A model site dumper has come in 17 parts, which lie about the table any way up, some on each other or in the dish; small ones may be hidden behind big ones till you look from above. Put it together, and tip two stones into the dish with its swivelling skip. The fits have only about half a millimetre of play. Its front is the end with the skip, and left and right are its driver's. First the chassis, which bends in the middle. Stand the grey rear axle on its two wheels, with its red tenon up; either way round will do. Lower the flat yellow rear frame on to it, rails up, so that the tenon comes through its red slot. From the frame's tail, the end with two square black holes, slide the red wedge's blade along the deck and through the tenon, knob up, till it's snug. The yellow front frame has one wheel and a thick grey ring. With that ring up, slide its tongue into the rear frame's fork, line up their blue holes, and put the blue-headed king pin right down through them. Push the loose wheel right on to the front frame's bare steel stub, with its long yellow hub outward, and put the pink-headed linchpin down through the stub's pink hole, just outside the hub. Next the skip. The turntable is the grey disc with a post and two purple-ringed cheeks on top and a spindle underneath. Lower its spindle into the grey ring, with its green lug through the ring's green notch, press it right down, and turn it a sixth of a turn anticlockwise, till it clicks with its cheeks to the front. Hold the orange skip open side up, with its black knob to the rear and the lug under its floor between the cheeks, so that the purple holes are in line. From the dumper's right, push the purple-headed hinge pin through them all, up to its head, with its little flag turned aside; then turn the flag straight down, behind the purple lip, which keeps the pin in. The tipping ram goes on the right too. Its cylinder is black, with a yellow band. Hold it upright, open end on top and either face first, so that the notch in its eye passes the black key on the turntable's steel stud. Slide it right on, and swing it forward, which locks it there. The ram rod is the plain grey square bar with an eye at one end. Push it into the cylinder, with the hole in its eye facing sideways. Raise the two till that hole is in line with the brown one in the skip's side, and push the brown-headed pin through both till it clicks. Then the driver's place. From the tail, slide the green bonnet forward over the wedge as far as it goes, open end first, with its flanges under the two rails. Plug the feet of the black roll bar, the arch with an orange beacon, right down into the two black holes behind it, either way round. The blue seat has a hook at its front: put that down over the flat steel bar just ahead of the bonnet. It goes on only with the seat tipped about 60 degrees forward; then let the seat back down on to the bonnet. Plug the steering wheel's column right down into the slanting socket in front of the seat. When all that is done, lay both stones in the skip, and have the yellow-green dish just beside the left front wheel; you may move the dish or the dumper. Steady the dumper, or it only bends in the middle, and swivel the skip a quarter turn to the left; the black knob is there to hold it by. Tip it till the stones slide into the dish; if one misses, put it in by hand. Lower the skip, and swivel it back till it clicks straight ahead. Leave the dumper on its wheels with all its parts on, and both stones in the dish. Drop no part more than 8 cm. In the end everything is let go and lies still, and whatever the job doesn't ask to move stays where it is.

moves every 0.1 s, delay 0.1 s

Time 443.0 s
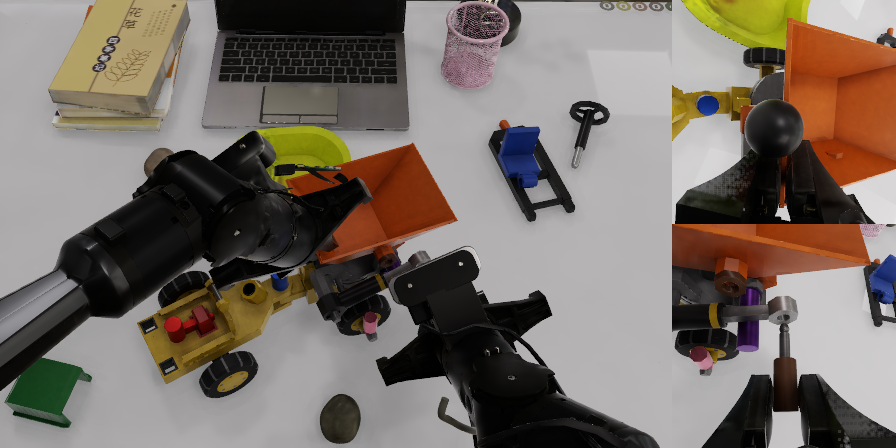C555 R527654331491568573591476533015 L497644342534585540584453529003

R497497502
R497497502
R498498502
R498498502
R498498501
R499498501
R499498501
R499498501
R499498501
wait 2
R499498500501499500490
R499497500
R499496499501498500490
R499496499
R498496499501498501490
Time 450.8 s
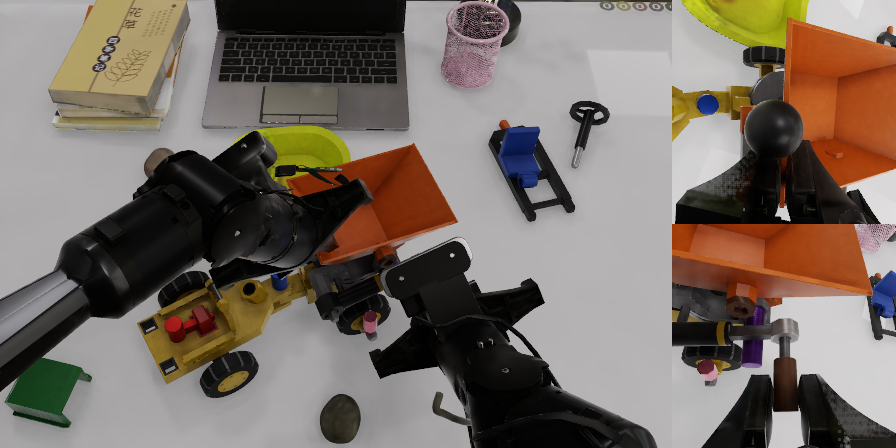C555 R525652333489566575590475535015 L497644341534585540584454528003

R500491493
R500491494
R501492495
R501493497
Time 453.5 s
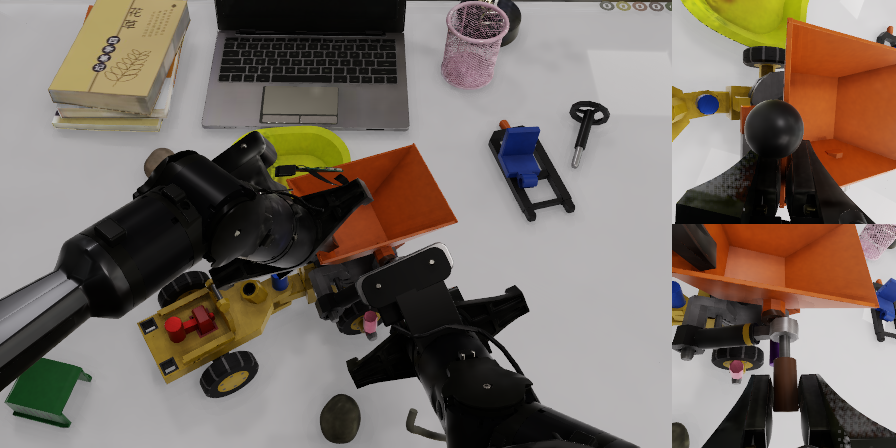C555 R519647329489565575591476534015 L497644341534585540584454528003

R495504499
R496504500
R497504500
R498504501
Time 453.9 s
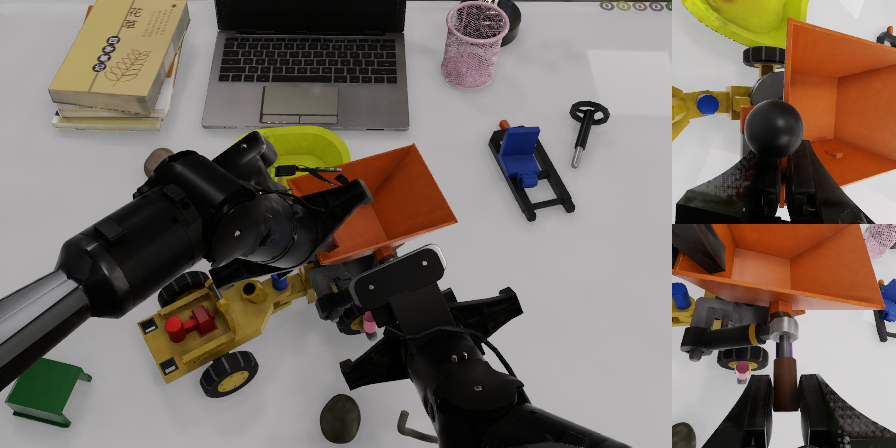C555 R518647328489565575591476534015 L497644341534585540584454528003

R499504501
R499504501
R499504501
R499503501
hold
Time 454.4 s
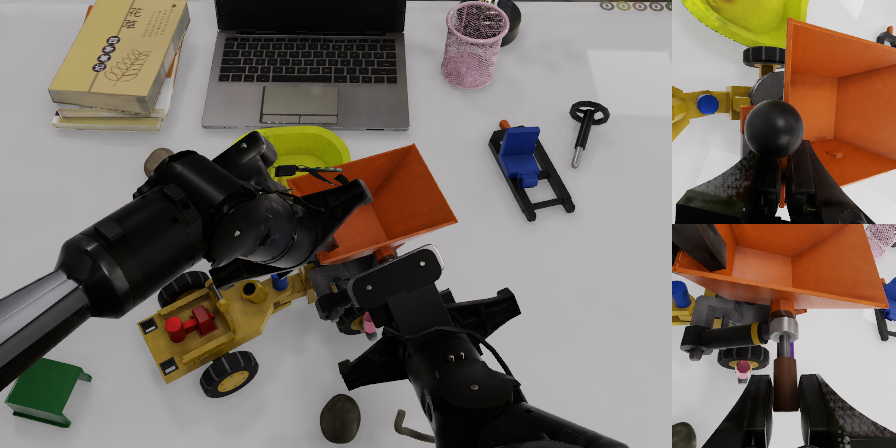C555 R518648328490566575591476534015 L497644341534585540584454528003

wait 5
R498499500
R498499501501499500490
R498499501
R499500502
R498500502
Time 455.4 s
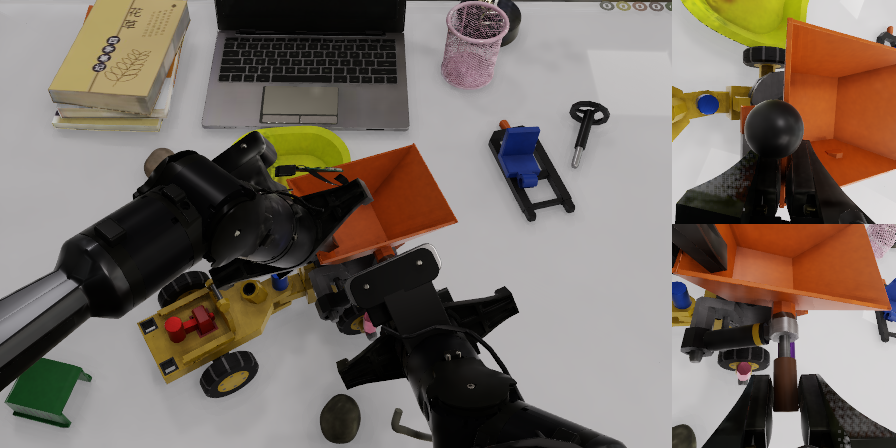C555 R518648329490565575591475534015 L497644341534585540584454528003

R498500504
R497499504
R497499505
R498499505
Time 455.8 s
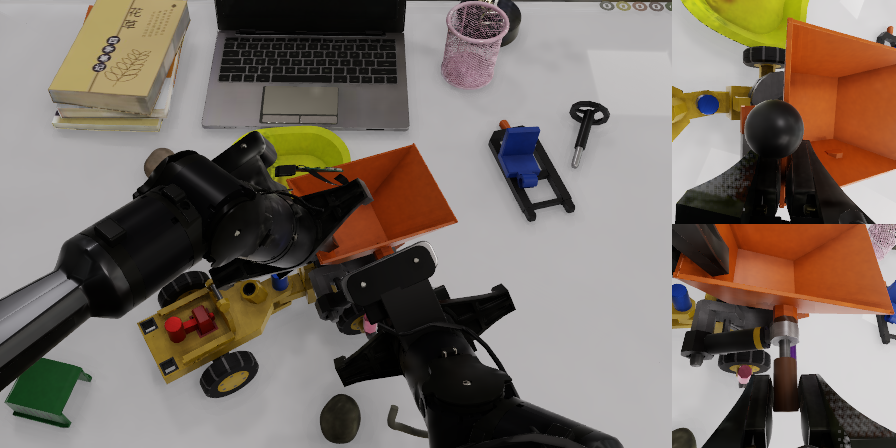C555 R517648330490565575591475534015 L497644341534585540584454528003

R498500504
R499500502
hold
hold
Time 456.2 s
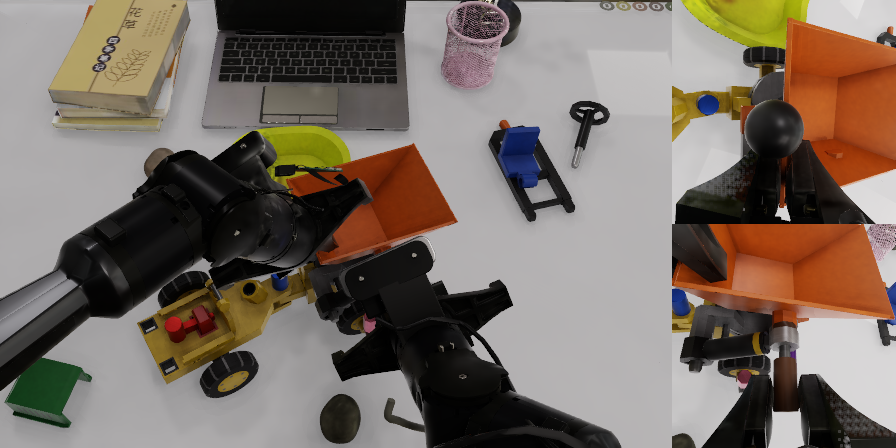C555 R517648331490565575591475534015 L497644342534585540584454528003

hold
R499500502500499502490
R499500502499499504490
R499501503498500506490
R498501503498500508490
R499500503499501503490
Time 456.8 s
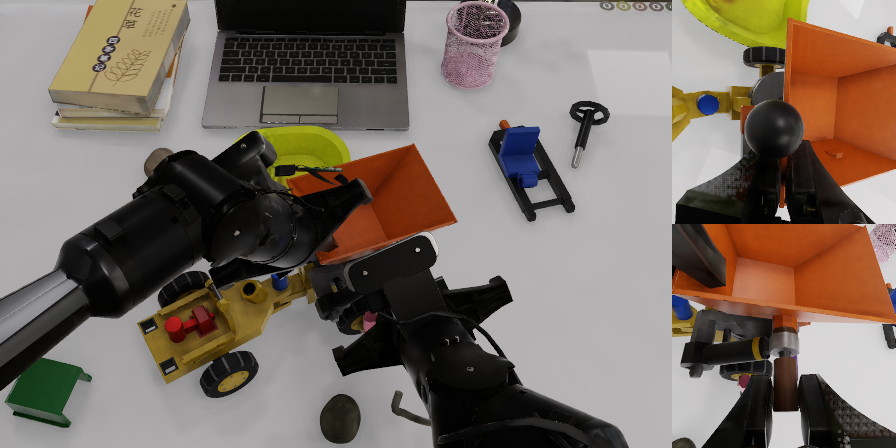C555 R516648332487565575591479535015 L497644342534585540584454528003

R499500503501502497490
R499500503503502491490
R500501503504502487490
R501500502504501488490
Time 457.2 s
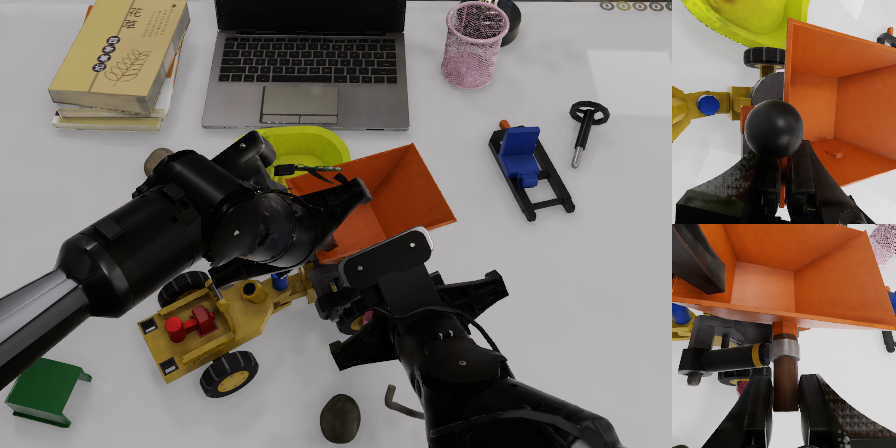C555 R516648333489564576591475534015 L497644342533585540584454528003

R501501502504501489490
R500501501502501493490
R500501501501501496490
hold
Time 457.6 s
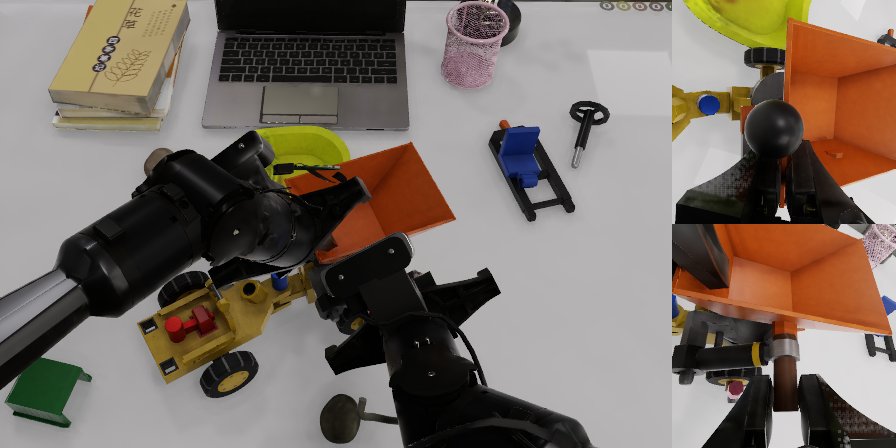C555 R516648333496563578588465533015 L497644342533585540584453529003

hold
hold
hold
hold
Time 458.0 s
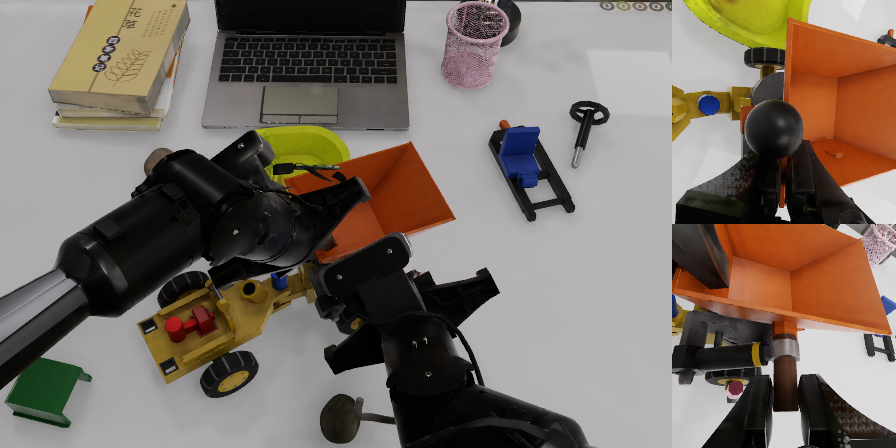C555 R516648333497563578588464532015 L497644342533585540584453529003

hold
R500501501500500499514
R500501501500500499510
R500501501500500500507
R502499500
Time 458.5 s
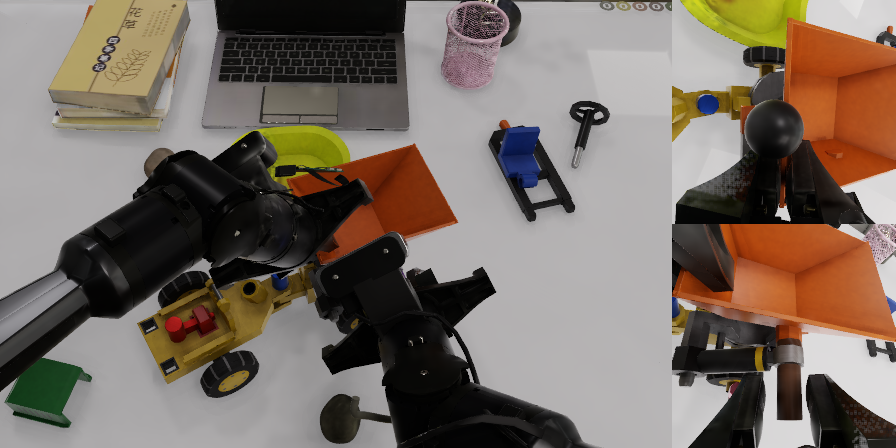C555 R515648334497563578587464533025 L497644341534585540584454527003

R503498499
R503498499
R503499499
R503499499
R503496496
R502493492
R502487483
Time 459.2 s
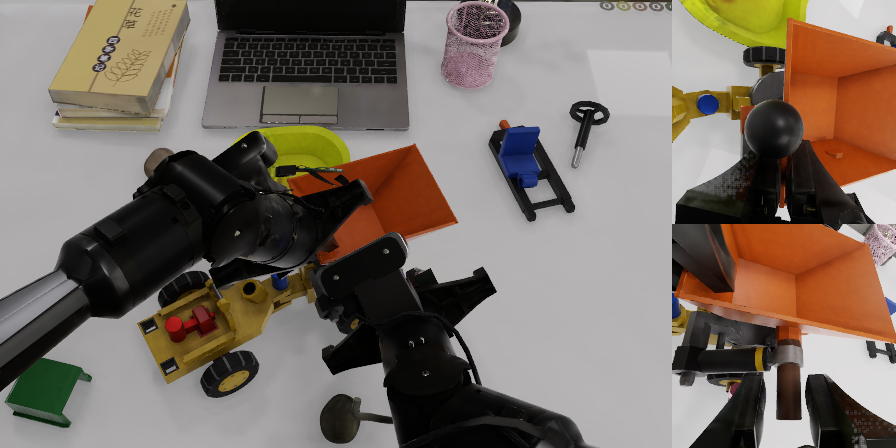C555 R515648333496562578587464533025 L497644341534585540584454527003

R502484475
R502486475
R502490479
R501496487
